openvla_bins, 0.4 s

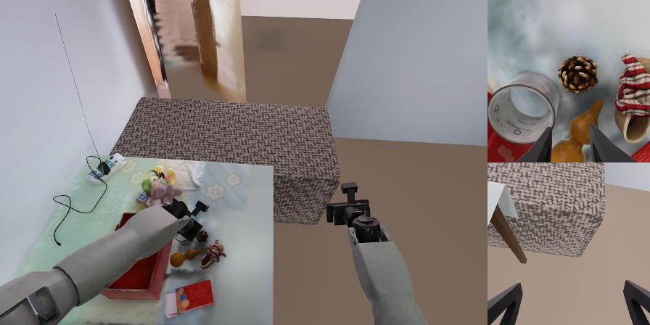R 350 151 858, 8 -18 98, 99 -10 -10, 89. L -198 271 924, 6 54 84, 82 45 -35, 32. Base. Camera 995, 0 -63 -78

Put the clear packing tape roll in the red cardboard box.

128 128 128 128 128 128 253 107 143 135 105 123 150 93 128 128 128
